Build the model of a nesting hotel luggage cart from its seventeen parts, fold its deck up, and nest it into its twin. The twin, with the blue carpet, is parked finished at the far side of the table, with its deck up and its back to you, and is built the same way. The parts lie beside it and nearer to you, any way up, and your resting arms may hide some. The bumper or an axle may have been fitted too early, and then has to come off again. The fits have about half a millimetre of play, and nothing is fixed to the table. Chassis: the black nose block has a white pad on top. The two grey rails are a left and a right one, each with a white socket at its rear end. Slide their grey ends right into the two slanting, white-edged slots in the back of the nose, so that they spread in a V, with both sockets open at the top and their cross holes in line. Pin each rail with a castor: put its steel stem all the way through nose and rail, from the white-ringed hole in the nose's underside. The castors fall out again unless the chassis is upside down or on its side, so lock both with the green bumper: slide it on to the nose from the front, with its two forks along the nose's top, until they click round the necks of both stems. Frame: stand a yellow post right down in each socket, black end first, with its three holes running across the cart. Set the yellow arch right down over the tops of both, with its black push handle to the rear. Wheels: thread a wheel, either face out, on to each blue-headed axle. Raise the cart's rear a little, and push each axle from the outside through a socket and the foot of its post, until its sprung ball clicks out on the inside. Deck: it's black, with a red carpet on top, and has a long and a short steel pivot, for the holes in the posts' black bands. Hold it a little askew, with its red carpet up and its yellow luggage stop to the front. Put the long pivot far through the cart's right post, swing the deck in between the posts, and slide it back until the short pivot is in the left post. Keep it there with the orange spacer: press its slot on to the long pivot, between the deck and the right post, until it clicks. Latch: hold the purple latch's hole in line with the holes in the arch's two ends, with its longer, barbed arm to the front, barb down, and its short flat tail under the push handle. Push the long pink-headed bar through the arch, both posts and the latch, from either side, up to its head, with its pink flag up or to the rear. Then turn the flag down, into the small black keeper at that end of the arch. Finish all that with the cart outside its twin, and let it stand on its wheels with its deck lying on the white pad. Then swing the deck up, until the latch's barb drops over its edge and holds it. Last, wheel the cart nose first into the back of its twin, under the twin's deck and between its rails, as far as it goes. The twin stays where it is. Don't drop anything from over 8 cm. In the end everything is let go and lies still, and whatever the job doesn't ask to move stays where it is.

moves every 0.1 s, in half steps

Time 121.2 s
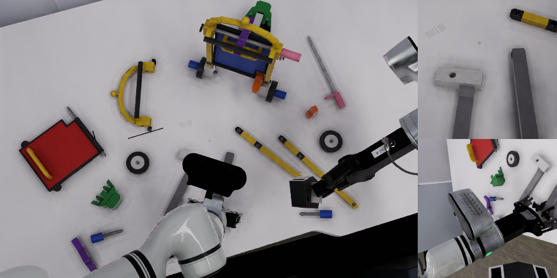C575 R541685277425552458554584507014e621625265 L505743278507596526596500472016e456640233

L496502499499500502485
L494502498499500502485
L496500499500500500485
hold
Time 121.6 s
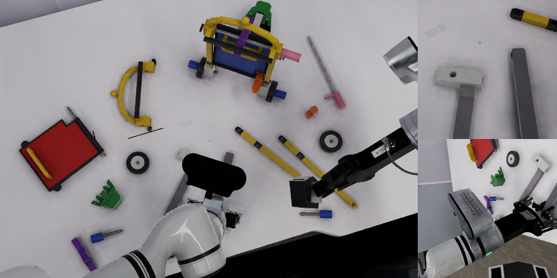C575 R541685277425552458554584507014e621624265 L504743278507596526596501472016e456640233

hold
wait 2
R497498497507494496490 L500484500
R493496494514486494490 L500466500
R488492492525472492490 L504450509502512501490
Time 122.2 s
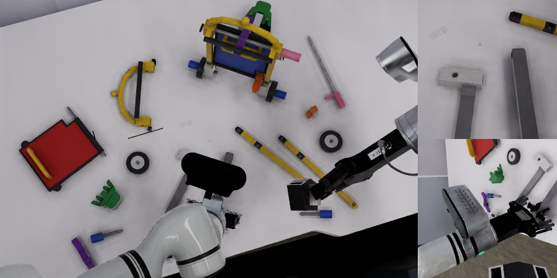C575 R540685275430557456556581517014e620623267 L504739278507596526595501470016e454638234

R484492489532462490490 L505442514502526501490
R478488488536450491490 L506440524504548501490
R478488488536442489490 L507440533506564500490
R478488488529444492490 L512436541511574499490
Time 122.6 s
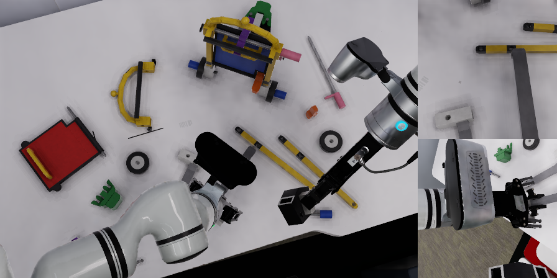C575 R536683273451572450549570553014e613617276 L506727282516596524577503436016e447629241

R480488490522448494490 L512432541513578499490
R486492492514462494490 L514430541517580498490
R487492496509476496490 L514430541519580497490
R494498498504488499490 L514430541524578496490
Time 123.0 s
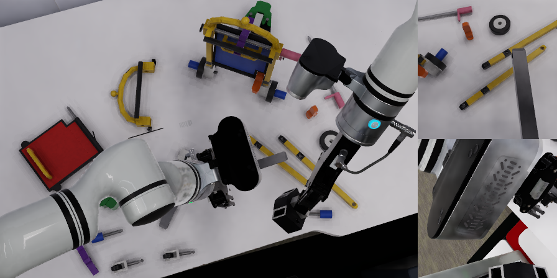C575 R534682271466578447536562569014e604613283 L509714289531593522525514404016e441616247

L513430543526574495490
L513430543528574495490
L513430543529572493490
L514430541533570495490
